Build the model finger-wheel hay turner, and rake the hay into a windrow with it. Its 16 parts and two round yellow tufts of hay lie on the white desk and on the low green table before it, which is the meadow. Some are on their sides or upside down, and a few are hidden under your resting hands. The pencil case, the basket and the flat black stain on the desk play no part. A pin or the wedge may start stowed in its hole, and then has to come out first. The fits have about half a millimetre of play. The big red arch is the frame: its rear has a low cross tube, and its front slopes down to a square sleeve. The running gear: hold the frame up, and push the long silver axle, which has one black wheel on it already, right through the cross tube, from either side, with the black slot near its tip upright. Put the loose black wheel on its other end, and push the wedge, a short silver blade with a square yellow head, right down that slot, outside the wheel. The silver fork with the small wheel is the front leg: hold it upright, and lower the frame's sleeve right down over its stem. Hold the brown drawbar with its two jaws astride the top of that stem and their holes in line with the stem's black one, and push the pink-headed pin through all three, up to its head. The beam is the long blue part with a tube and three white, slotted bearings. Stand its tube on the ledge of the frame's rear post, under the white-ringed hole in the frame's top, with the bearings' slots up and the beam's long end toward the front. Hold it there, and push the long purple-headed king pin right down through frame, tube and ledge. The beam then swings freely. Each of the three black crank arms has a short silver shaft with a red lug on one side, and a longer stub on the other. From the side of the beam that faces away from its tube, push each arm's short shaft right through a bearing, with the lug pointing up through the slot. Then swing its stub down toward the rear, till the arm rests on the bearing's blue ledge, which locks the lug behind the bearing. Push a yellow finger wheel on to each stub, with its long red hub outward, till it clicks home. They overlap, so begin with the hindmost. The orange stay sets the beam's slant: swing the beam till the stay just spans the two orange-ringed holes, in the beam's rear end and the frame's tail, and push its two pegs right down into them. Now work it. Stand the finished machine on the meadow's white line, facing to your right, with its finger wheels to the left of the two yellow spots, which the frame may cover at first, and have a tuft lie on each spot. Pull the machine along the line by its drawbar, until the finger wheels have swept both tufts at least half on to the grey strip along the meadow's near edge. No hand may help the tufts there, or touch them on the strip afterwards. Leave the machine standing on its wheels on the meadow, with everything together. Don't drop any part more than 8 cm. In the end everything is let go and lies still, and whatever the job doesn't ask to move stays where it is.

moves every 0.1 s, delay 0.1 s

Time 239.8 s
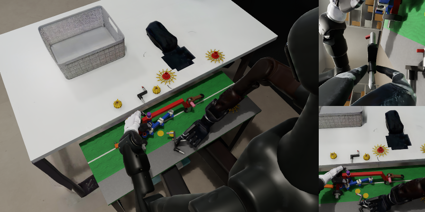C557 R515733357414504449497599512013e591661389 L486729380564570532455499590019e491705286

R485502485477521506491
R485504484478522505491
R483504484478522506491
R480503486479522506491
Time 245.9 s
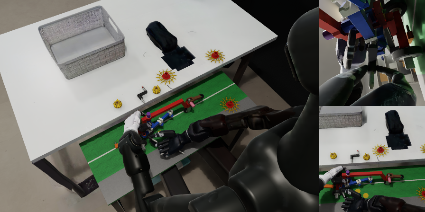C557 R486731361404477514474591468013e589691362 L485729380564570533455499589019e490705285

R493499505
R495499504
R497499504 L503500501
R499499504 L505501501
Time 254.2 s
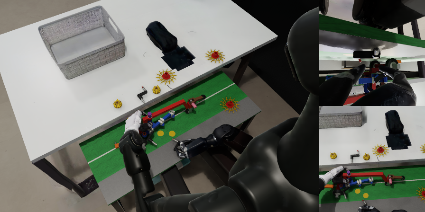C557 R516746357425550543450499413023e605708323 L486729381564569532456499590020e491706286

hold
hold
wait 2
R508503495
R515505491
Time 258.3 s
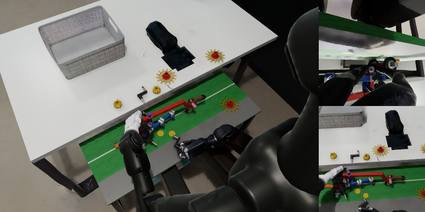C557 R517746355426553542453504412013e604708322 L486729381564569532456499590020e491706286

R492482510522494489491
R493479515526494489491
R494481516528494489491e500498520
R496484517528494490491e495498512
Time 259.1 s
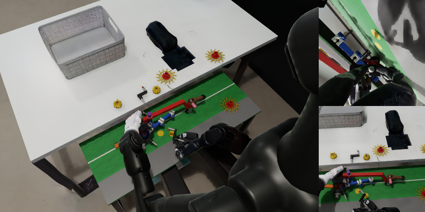C557 R515737363433536565483578440013e602707327 L486729381564569532456499590020e491706286

R496490506526493491491
R497491507527494490491
R498492506527494490491e494500491
R497493504527494490491e495500488
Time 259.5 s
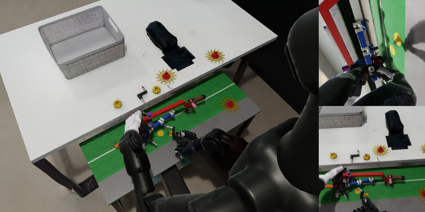C557 R515734367431520570498596471013e600707327 L486729381564569532456499590020e491706286

R497495500526493489491
R498496499525493489491
R499494504526494489491e498500492
R499494506527494489491e499500494
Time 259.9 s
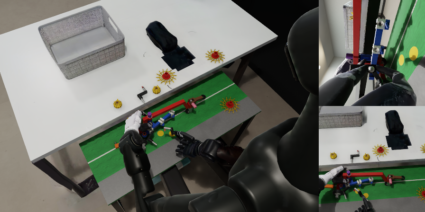C557 R514730368427504568515598511013e599707325 L486729381564569532456499590020e491706286

R499496501525493488491
R498495499526492487491
R500494503526493487491
R500495505526493486491e501500504
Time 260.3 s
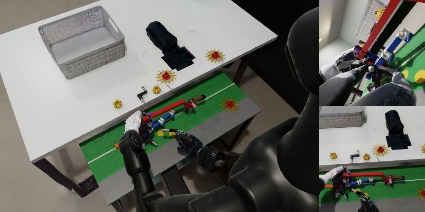C557 R513727368420492559528583549013e599707325 L486729381564569532456499590020e491706286

R500495505526493485491
R500498502525494484491
R499498502526494484491
R499498502525494484491
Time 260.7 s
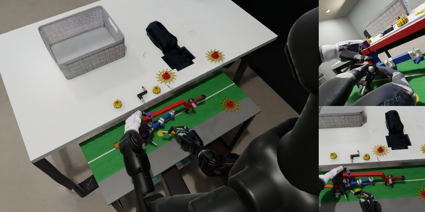C557 R513724369412489547536550579013e600707326 L486729381564569532456499590020e491706286

R499499501525495483491e501501496
R499499501525496483491e500500496
R499502500524496484491
R498501499525495485491
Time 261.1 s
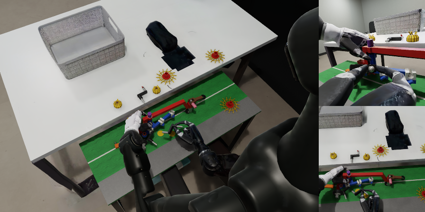C557 R512722370407494537537508593013e600707326 L486729381564569532456499590020e491706286

R498500501526496485491
R498499503527496485491e498499501
R498501502526496486491
R497503500525495486491
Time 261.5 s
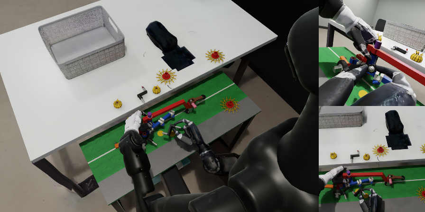C557 R511721368404500529527465590013e599707327 L486729381564569532456499590020e491706286

R497501501527494486491
R498501502527494486491
R500504503527494486491
R500505503526493485491
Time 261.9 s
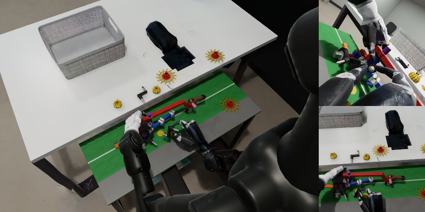C557 R509721366403509521509430571013e600706331 L486729381564569532456499590020e491706286

R501505504526493484491
R501505504527493484491
R503504506527493485491e513497519
R503504507527493485491e514497517
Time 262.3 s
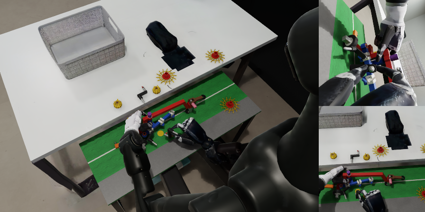C557 R508723364404524516484410540013e604705339 L486729381564569532456499590020e491706286

R504506506526494485491
R504505505526494485491
R504502507528494487491
R504502508528494487491
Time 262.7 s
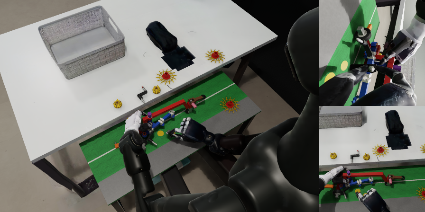C557 R509726362409538517462407502013e608704346 L486729381564569532456499590020e491706286

R503503508528494487491e511493519
R503501508529494488491e510493516
R504505504527494488491
R504506502527494489491
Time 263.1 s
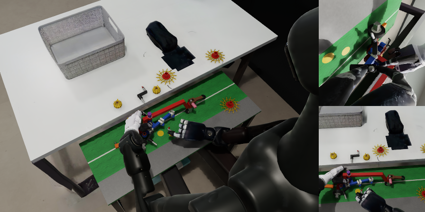C557 R509729362415546525448424461013e612701354 L486729381564569532456499590020e491706286

R503504506528495490491
R502504505528494491491e504493513
R495500510518496495491e497497504
R490501513508499497491
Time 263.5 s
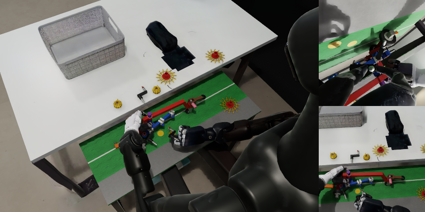C557 R510732362419546535444454431014e613698360 L486729381564569532456499590020e491706286

R487500511503500499491
R485497509
R489496505e490503493
R493496502e496504493
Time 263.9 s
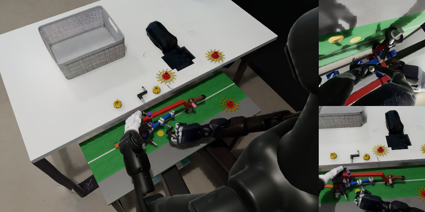C557 R507732367419546537443457430014e610697361 L486729381564569532456499590020e491706286

R497499497
R499501495
hold
hold
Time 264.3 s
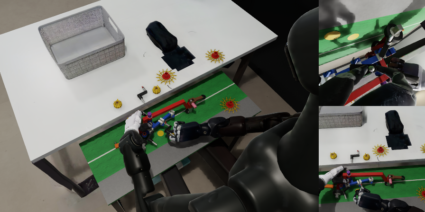C557 R506732367419546537443457430014e609698359 L486729381564569532456499590020e491706286

hold
R499500499
R498500499501501501491
hold
Re499507487
R497500502e498507487
R496502498
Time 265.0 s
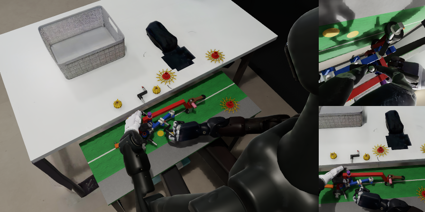C557 R505731367419544538443457430014e608699357 L486729381564569532456499590020e491706286

R495501501
R494498506
R494498507
R493497507e492502493
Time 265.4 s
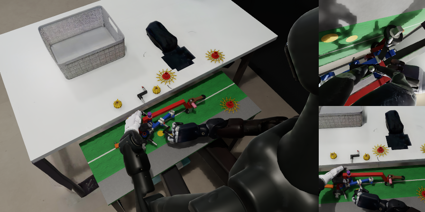C557 R504733367419546537443457430014e607700356 L486729381564569532456499590020e491706286

R495497505e494503492
R497497503
R499497503
R499498504
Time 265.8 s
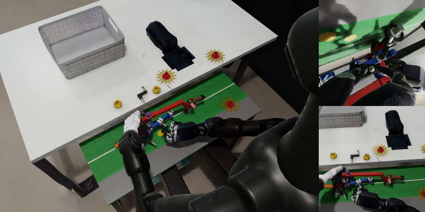C557 R503733367419546537443456430014e605700354 L485729381564570533455499589020e491706286

R500499504
R500498504
R500498504
R500499504
R500499503
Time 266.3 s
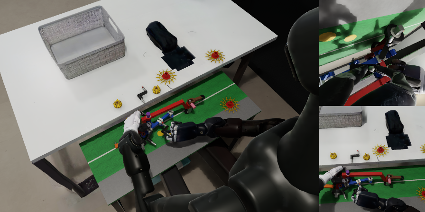C557 R503733367419546537443457430014e605700354 L485729381564570533455499589020e491705286

R499498503
R499499502
R500499502
R499498501
R500498501
R500502499
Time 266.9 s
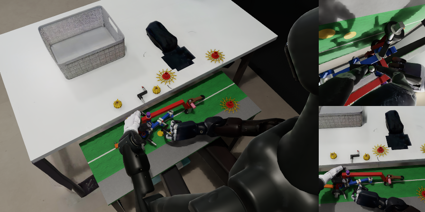C557 R502732368419545538443456430014e605700354 L485729381564570533455499589020e491705286

R501502499
R500501498
R501501498
R500501498
R499502500501500503491
R497502502503500506491
R495501503502500505491
R493500503
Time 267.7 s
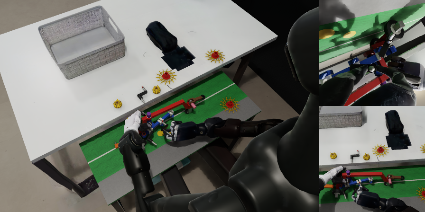C557 R502732369417540538446456429014e603700353 L486729381564570532455499590020e491705286

R495499502e493501494
R498499501e497502494
hold
hold
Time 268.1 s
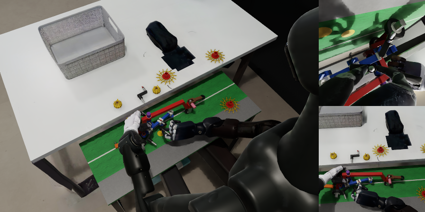C557 R501732369416539538446456428014e601701352 L485729381564570533455499589020e491705286

hold
R497499502
R495499503
R494499505
R493499507
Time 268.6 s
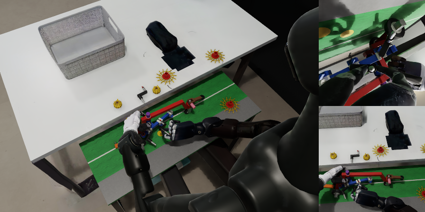C557 R500732369416539538447455428014e599700352 L485729380563570533455499589020e490705285

R492499508 L502500500
R491499508 L504500500
R492498510e486497498 L506500500
R492498511e487497498 L508500500
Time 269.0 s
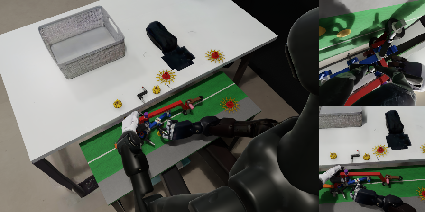C557 R498733370415539537448456427014e596699352 L482729381562571534453499588020e490705285

R494498509 L510501500500503499490
R496498509 L511501500500503499490
R498498509 L512501500500503498490
R498498509 L512501500500504498490
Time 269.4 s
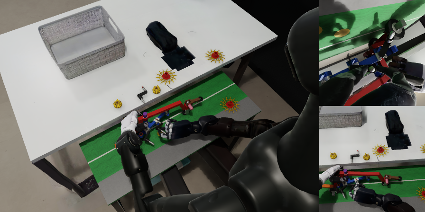C557 R496733370415539536448455427014e594699351 L481729381561571535452498588020e490705285

R499498509 L513501500500504498490
R499498509 L513501499500503498490
R499498509 L513501499500503498490
R499498509 L513501499500503498490
R499498509 L513501500500503498490
R499498509 L513501500500503498490
R499498509 L513501499500503498490
R499498509 L513501500500503498490
R499498509 L513501500500503498490
R499498509500502500520 L513501500500503498490
R499498509500502500520 L513501499500503498490
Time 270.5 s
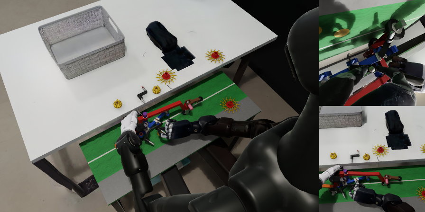C557 R496733371415539536448455427014e593699351 L481729381561571535452498588020e490705285

R499498509500503500512 L513501500500503498490
R499498505501502500505 L509501499
R499498505 L509501499
R499499505 L509501499499503499490
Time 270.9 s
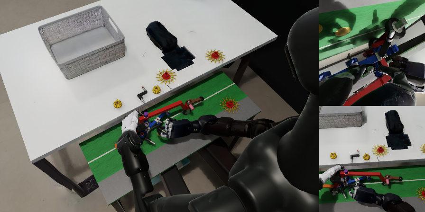C557 R496733372416539537447455428022e594699351 L482729381562571535453498588020e490705286

R499499505 L509501499499503499490
R499498505 L509501499
R499498505 L509501499
R499498505 L509501499
R499498505 L509501499
R499499505 L509501499
R499499505 L509501499
R499498505 L509501499
R499498505 L509501499
R499498505 L509501499
R499498505 L509501499
R499499505 L509501499
R499498504 L509501499
R499498505 L509501499
R499499505 L509501499
R508495500 L509501499
R515491497 L510501499
R518491495 L509501499
R514496497 L503501500
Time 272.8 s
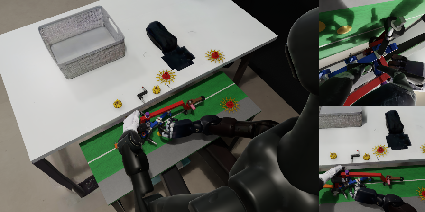C557 R499731371417540539446456429023e598700351 L485729381563570532455499589020e490705286

R511498496 L497501500
R511499495 L495500499
R511500494 L495500499
R512502496e511505492 L496500500
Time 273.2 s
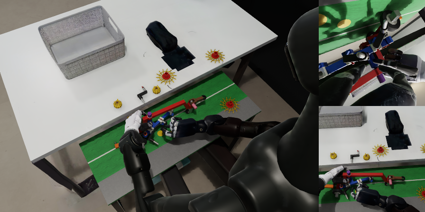C557 R502727370416537539447455429023e604702350 L486729381564570532456499590020e491705286

R510501495e510505491 L497500500
R509501493
R508501493
R507502496
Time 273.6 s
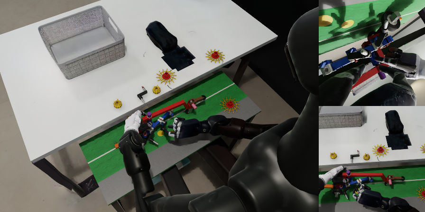C557 R505726369416538539446455429023e607703348 L486729381564570532456499590020e491705286

R505503497
R503503497
R502503497
R501503497
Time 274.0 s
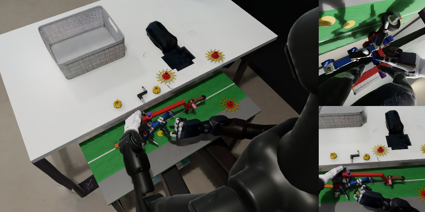C557 R506726369416538539446455429023e609703348 L486729381564570532456499590020e491705286

R501503497
hold
hold
hold
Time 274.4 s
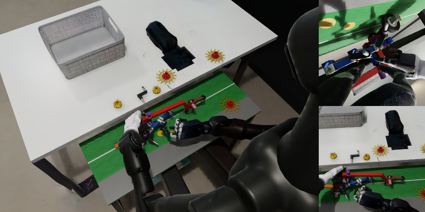C557 R506727368416538539446455429023e609704348 L486729381564570532456499590020e491705286

hold
hold
R504508506496501499485
R507516512493502498485
R506513511495502498493
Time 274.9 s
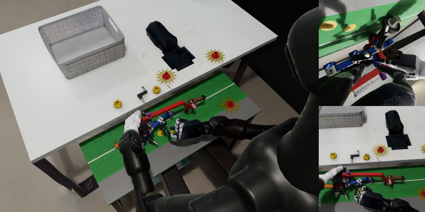C557 R507729369417540538446453430017e609703348 L486729381564570532456499590020e491705286

R502510511496501499489
R500508512496501500489
R499508513496502499500
R498505510497501500500
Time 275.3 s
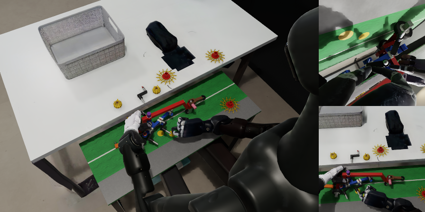C557 R510735373419546537443451434000e608703349 L486729381564570532456499590019e491705286

R497502507
R495500506499500501500
R493498506
R491497506499501501500
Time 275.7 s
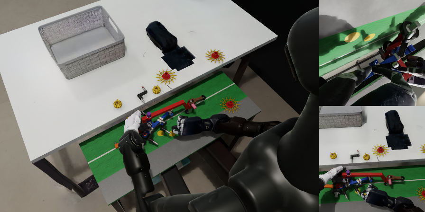C557 R510737376419547536442450436000e605702351 L486729381564570532456499590019e491705286

R490496506
R490496505
R493496504
R495495502
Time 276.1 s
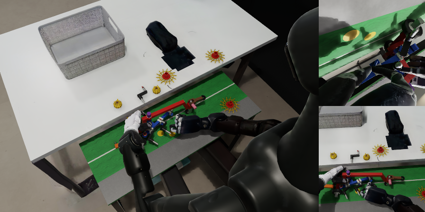C557 R508738378420548536442449437000e602701352 L486729381564570532456499590019e491705286

R497496501
R498497501
R498497501
R497497500
R498498500
hold
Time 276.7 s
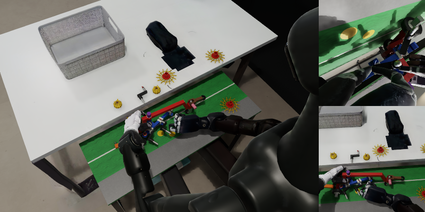C557 R507737378419547536442449437000e601700352 L486729381564570532456499590019e491705286

hold
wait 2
R496500501
R493500503
R491498504
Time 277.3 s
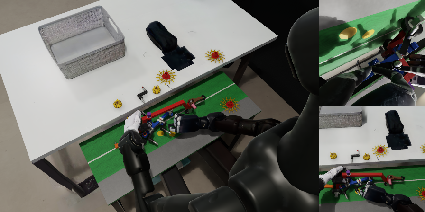C557 R506737379419547536442449437000e600700352 L486729381564570532456499590019e491705286

R491498504
R491498504
R491498504
R491497504
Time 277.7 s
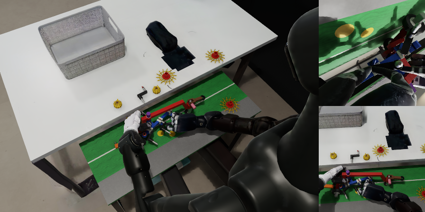C557 R504737380419547536442448437000e596698354 L485729381563570533455499589019e490705286

R491497505 L502500500
R493497505 L503500501
R493497503 L503501500
R493498503 L502500500
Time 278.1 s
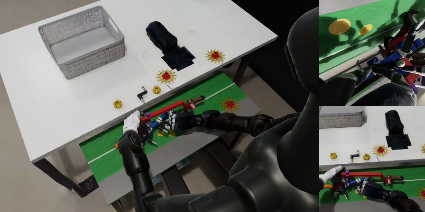C557 R501737382419547536442448437000e592697355 L485729381563570533455499589019e490705286

R495498502
R496498501
R498499500
R497498500
